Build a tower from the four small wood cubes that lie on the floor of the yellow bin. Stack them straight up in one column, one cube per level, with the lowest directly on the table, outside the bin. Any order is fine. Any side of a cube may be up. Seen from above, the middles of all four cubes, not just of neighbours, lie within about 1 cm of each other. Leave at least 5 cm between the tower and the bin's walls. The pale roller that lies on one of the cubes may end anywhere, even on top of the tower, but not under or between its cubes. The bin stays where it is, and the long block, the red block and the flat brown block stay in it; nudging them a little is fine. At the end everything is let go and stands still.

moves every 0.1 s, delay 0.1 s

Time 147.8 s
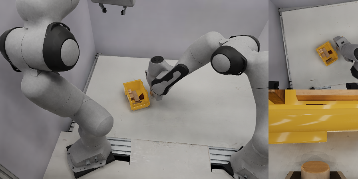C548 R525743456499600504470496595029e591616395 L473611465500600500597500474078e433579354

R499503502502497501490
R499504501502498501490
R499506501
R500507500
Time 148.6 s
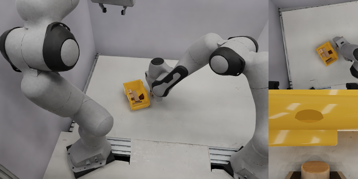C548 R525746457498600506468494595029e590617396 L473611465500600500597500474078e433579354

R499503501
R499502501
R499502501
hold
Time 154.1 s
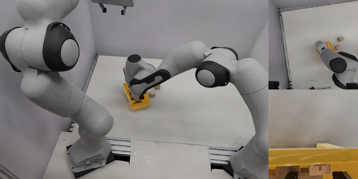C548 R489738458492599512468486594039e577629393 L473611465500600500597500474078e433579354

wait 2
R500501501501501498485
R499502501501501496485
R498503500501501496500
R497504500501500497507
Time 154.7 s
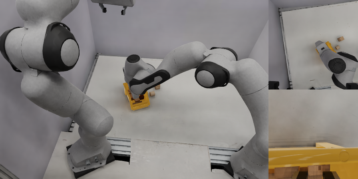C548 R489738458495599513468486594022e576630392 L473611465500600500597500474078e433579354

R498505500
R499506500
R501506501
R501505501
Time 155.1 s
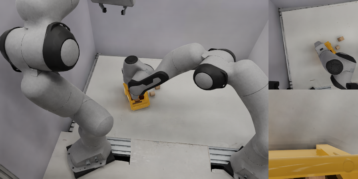C548 R489739458496599513468486594022e575631392 L473611465500600500597500474078e433579354

R501505501
R500504500
R500504499
R501505499
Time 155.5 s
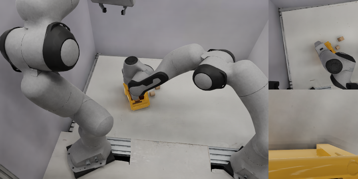C548 R489740458497599513468486594022e575632392 L473611465500600500597500474078e433579354

R501506498
R502507498
R502507498
R502507498
R502507498
R502507498
R502507498
R500500500
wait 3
R500500500500500500520
R500499500500500500520
R501500499500500500513
hold
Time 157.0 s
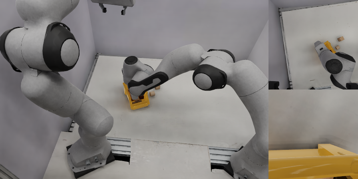C548 R489740459496599514468486594040e575632392 L473611465500600500597500474078e433579354

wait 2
R503494498
R504487496
R505485496
R505483496
R508485487499500502500
R510486480498499503500
R509487480498499504500
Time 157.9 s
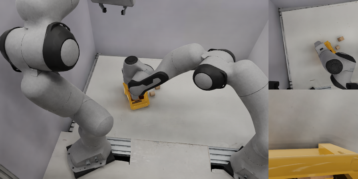C548 R489739458496599514468486594040e575631392 L473611465500600500597500474078e433579354

R509488478498499505500
R508488478498500506500
R508488479498500506500
R507488480497500506500
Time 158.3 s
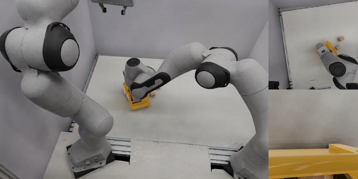C548 R491740453494599513467485593040e576627391 L473611465500600500597500474078e433579354

R507488482497500505500
R507488484497500505500
R506487488497501505500
R504487491498501504500
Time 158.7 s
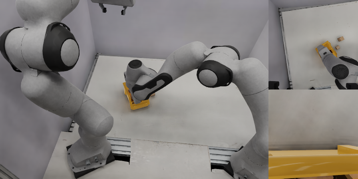C548 R491740450492599513467486593040e577625390 L473611465500600500597500474078e433579354

R503488494498501504500
R502490495498501504500
R502492495498500504500
R502494495498500504500
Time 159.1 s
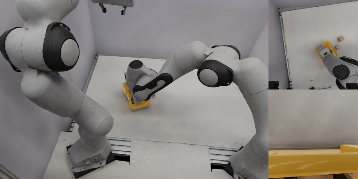C548 R492740449492599512467486593040e577625390 L473611465500600500597500474078e433579354

R502493496498500504500
R502493496498500504500
R502493496498500503500
R502493495498500503500
R502493495498500503500
R502493495498500503500
R502493496498500503500
R501493496
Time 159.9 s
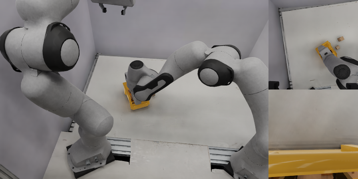C548 R492740449490599511468486594040e578624390 L473611465500600500597500474078e433579354

R501493498
R500494499
R500497500
hold
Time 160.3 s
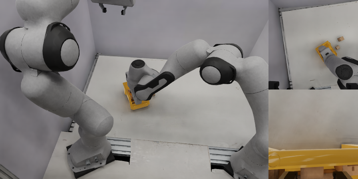C548 R492738448489599511468486594040e579623391 L473611465500600500597500474078e433579354

hold
R499502501
R499502501
R499502502
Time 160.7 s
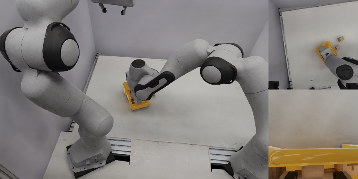C548 R493738448489599510468487594040e579622390 L473611465500600500597500474078e433579354

R499502502
R499502502
R499502501
R499502501
R499501501
R499501501
R499501501
R499501501
R499501501
R497503502
R495505502
R495506502
R495507502
R495507502
R495507502
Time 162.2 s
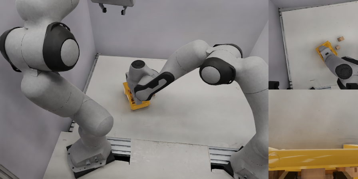C548 R493740448489599510468487594040e579623391 L473611465500600500597500474078e433579354

R496507501
R497507500
R498507500
R499507500
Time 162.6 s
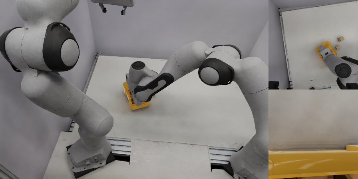C548 R493742448489599510468487594040e578625391 L473611465500600500597500474078e433579354

R499504500
R499502501
R498500501
R498500502
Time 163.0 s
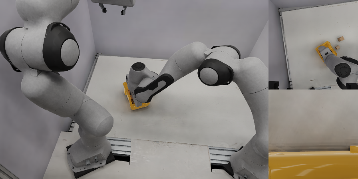C548 R493743448489599509468487594040e578626392 L473611465500600500597500474078e433579354

R498500502
R499500502
hold
hold
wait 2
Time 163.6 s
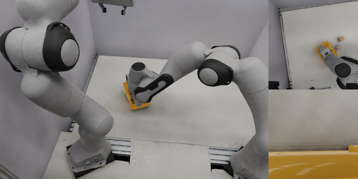C548 R493743448489599510468487594040e578626391 L473611465500600500597500474078e433579354

hold
hold
R500500500500500500480
R500500500500500500480
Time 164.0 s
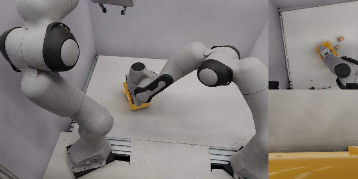C548 R492743448489599510467486594036e578626391 L473611465500600500597500474078e433579354

R500500500500500500489
R500500500500500500490
R500500500500500500491
R500500500500500500491
R504494500
R508488500
R512478500
R515467500
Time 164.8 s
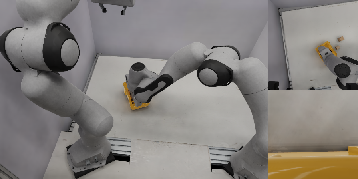C548 R492743448489599511467486593030e578625391 L473611465500600500597500474078e433579354

R518455499
R520447495
R521438493
R521432490497499498490
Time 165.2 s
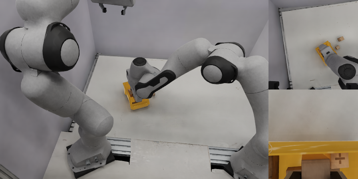C548 R493734451487598513469483593030e581620390 L473611465500600500597500474078e433579354

R531441497497499497490
R541453503496499497490
R545468506496499498490
R550482510495498498490
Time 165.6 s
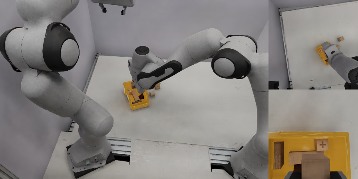C548 R499717456488598515469482593030e587610388 L473611465500600500597500474078e433579354

R551491511495498498490
R551495512495498499490
R539495504495498499490
R538494504496498500490
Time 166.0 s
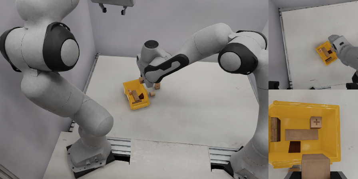C548 R512716464490598514469483594030e593607389 L473611465500600500597500474078e433579354

R537493505496498501490
R538492506496498501490
R542494511497499501490
R544496513497499501490
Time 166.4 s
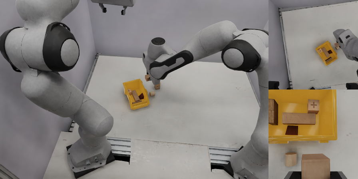C548 R520716468490599513468484594030e597606391 L473611465500600500597500474078e433579354

R535497507497499502490
R531503504497498502490
R527508502498498502490
R520507497498498502490
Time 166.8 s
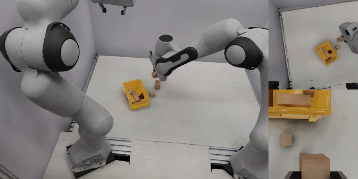C548 R530717475491599513469485594030e601606393 L473611465500600500597500474078e433579354

R516512496498498502490
R512515496498498502490
R509514495498499502490
R507514495498499502490
